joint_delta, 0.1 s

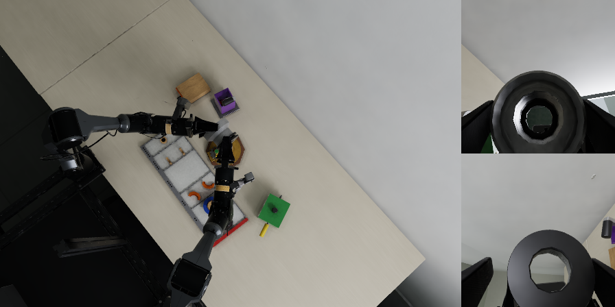R joints 28 112 -58 -24 -58 105, 432 7 261, 66 74 10, 5 9 -99, 99. L joints -19 104 -49 31 -56 -100, 432 68 257, 74 -67 3, -13 -10 99, 90. Camera 278 -204 1387, 12 16 -98, 79 -61 0

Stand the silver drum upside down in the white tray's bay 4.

R469442597466480496501 L501498501500492502491
